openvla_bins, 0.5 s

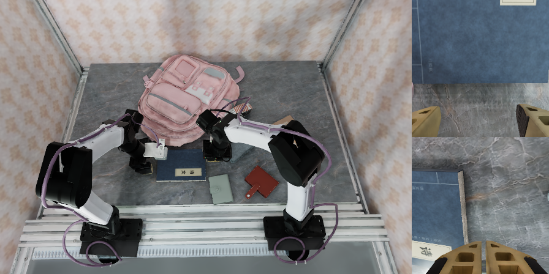R 24 87 1009, -18 50 85, 98 7 17, 0. L -204 94 1004, 31 48 82, 3 86 -51, 60. Camera 957, -1 -49 -87

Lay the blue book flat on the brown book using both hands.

125 135 136 128 128 128 0 131 135 139 129 127 128 156
